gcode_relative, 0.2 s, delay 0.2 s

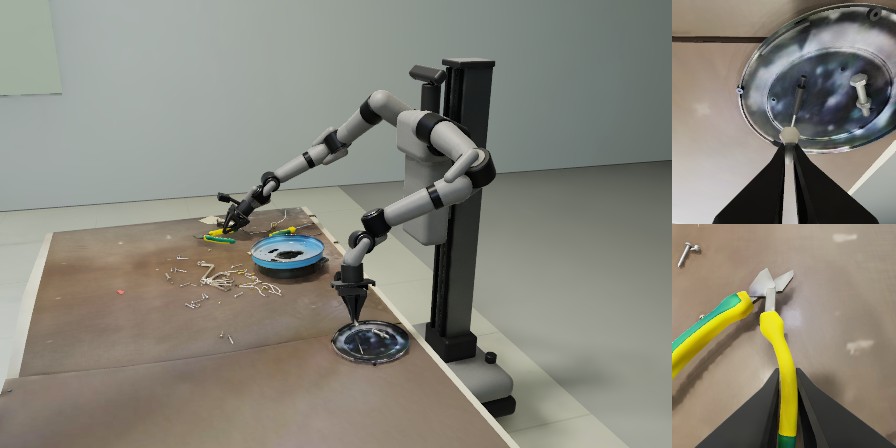R 573 -425 30, 72 -1 -70, -2 -100 -1, 13. L 403 424 75, 5 29 -96, -100 8 -3, 7. Camera 923 1697 825, -33 -88 -34, -94 35 0

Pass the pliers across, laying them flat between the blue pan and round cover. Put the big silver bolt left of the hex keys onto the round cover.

T1 G91 G1 X0.2 Y-0.4 Z0.1 A0.0 B0.0 C0.0 S0.0
T2 G91 G1 X-4.6 Y2.5 Z-23.2 A-0.3 B0.0 C1.0 S0.0
